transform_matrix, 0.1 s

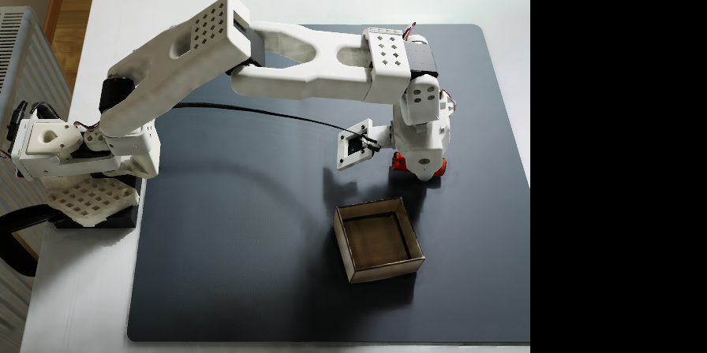R 314 19 17, 28 3 -96, -8 -99 -6, 18. Camera 149 -280 476, 0 52 -85, 100 -1 0
matrix: 0.957 -0.084 0.279 0.314 -0.097 -0.995 0.033 0.019 0.275 -0.058 -0.960 0.017; gripper: 0.018

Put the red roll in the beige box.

matrix: 0.967 -0.034 0.253 0.307 -0.041 -0.999 0.023 0.001 0.252 -0.033 -0.967 0.060; gripper: 0.000
